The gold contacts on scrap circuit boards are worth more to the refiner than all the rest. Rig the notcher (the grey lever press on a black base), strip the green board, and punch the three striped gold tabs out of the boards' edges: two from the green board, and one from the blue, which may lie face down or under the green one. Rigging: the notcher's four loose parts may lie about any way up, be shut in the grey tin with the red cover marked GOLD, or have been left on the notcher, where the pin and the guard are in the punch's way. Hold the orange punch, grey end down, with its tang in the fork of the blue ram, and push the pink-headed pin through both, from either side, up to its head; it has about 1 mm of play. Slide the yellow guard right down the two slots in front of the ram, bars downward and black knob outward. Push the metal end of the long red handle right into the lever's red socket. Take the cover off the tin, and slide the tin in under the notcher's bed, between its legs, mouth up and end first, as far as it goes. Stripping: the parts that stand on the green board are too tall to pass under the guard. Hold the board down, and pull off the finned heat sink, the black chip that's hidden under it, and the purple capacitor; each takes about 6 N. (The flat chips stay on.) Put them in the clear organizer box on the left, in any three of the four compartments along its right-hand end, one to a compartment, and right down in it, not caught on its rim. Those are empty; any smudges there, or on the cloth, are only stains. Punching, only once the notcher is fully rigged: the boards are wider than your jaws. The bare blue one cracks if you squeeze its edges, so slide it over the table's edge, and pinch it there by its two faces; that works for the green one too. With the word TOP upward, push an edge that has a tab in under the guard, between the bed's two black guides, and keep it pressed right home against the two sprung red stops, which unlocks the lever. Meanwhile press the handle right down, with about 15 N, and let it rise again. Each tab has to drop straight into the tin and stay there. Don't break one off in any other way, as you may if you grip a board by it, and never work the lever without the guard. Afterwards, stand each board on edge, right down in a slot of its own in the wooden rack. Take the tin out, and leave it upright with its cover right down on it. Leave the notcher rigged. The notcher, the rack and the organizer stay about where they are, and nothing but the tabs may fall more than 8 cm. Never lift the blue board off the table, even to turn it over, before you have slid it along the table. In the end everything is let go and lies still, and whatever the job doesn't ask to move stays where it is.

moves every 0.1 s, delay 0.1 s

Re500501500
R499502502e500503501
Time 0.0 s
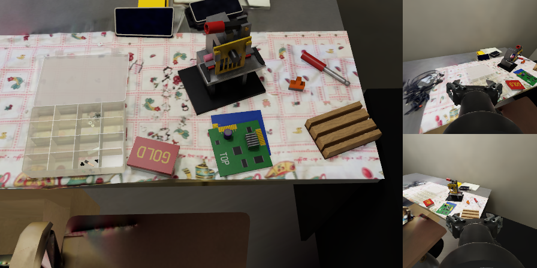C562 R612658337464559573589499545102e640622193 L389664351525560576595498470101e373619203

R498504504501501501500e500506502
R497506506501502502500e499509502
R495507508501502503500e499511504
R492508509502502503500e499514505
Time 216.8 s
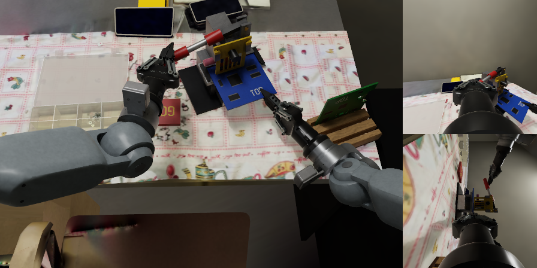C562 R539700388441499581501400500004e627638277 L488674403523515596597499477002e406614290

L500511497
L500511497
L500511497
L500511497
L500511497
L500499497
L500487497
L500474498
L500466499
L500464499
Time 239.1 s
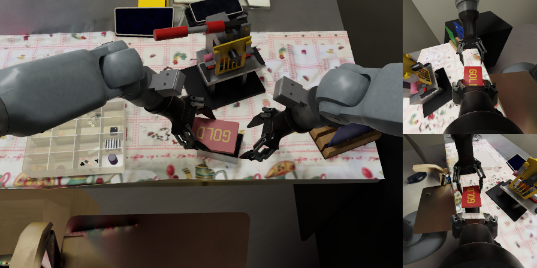C562 R528708356451586513526500596083e608582296 L511705359559580498480512403075e423595298

L506503497
L503502498
Le497504499
Le497504499
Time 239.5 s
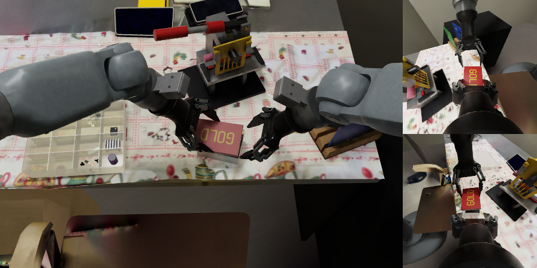C562 R528708356451586513526500596083e608582296 L513706358559580497479512403075e424596299

hold
hold
hold
hold
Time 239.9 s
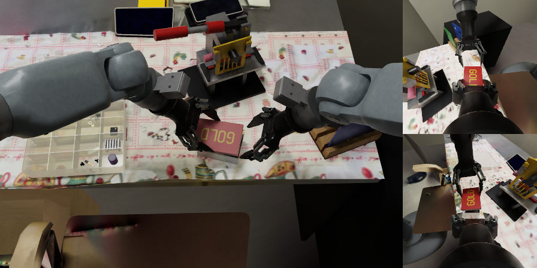C562 R528708356451586513526500596083e608582296 L513706358559580498479513403075e423597299

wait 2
L499506500
L499512500
L499515501
L500514502500501499490
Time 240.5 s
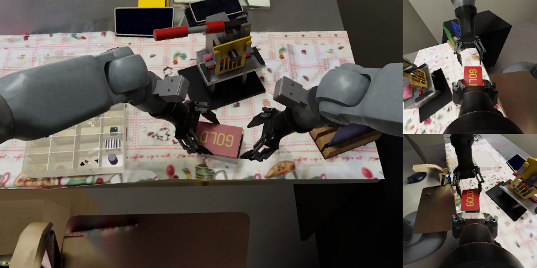C562 R528708356451586513526500596083e608582296 L513709358560580497478512403075e423598299

L503508504
L505503505
L507500506
L507500505
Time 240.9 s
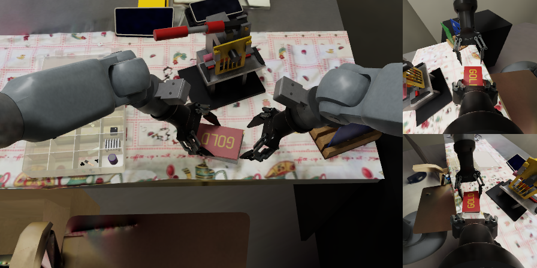C562 R528708356451586513526500596083e608582296 L514712359560580496478513403075e425601300

L505500503499499501490
L504500502
L504499503498500500490e502508501
L503499503e502510502
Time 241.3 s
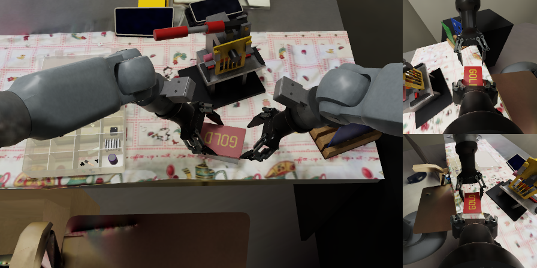C562 R528708356451586513526500596083e608582296 L515712359559581496478511403075e427601301

L503500504499500500490
L502500503498501501490
L503500503
L503500504499499501490
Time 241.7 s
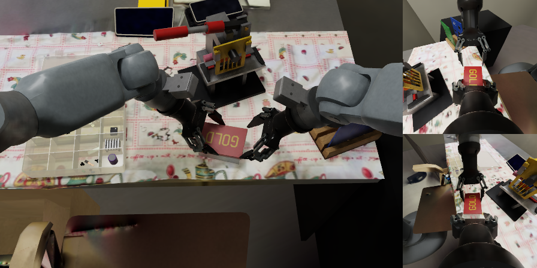C562 R528708356451586513526500596083e608582296 L516712360558581492477508403075e428604302

L503500503498500501490
L503500503e503509502
L503500503499500500490e501509501
L503500502498499501490
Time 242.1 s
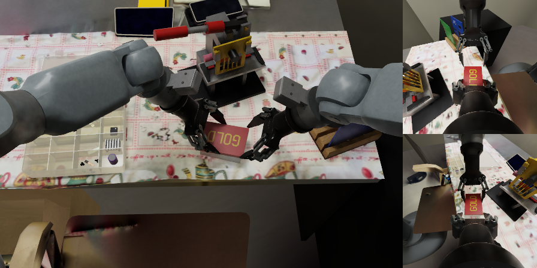C562 R528708356451586513526500596083e608582296 L517712360557581490476505403075e430606303

L502500503
L504500502499500501490
L503500502
L504500501500500502490
